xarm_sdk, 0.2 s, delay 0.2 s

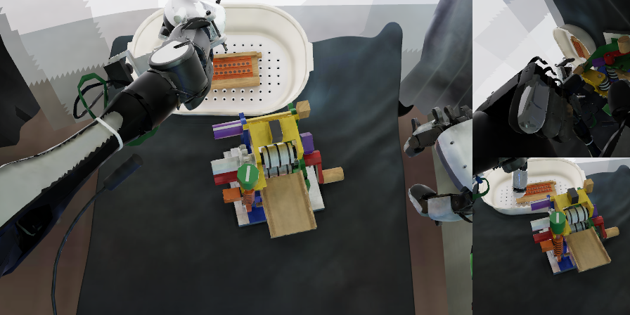R 405 -182 188, 17 56 -81, -91 -22 -34, 35, tips 14 104 81, 16 44 86, 20 76 14, 36 76 4, 53 77 -6. L 617 145 63, 2 -35 -94, 100 8 -1, 64, tips 41 -115 64, 39 -26 68, 22 -65 6, 36 -66 -10, 51 -64 -22. Camera 148 15 843, 36 5 -93, 8 -100 -2
right.set_servo_cartesian([405.0, -181.9, 188.3, -157.1, 28.1, -65.1])
right.set_gripper_position(318)
right.move_thumb(13.7, 104.2, 81.0)
right.move_index(16.2, 43.5, 85.8)
right.move_middle(20.0, 76.1, 13.7)
right.move_ring(35.9, 76.3, 4.1)
right.move_little(52.8, 76.7, -5.8)
left.set_servo_cartesian([617.3, 145.4, 62.7, -179.4, 20.5, 94.8])
left.set_gripper_position(576)
left.move_thumb(41.5, -115.2, 63.6)
left.move_index(38.6, -26.1, 68.0)
left.move_middle(22.1, -65.3, 5.9)
left.move_ring(36.0, -66.0, -10.0)
left.move_little(51.0, -64.3, -22.3)

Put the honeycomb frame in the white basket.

right.set_servo_cartesian([405.0, -181.8, 188.2, -157.1, 28.2, -65.1])
right.set_gripper_position(369)
right.move_thumb(13.8, 103.8, 80.9)
right.move_index(16.2, 43.7, 85.8)
right.move_little(52.8, 76.7, -5.9)
left.set_servo_cartesian([535.2, 172.1, 124.3, -179.4, 20.1, 95.4])
left.set_gripper_position(436)
left.move_thumb(42.3, -108.5, 63.0)
left.move_index(38.8, -31.6, 67.0)
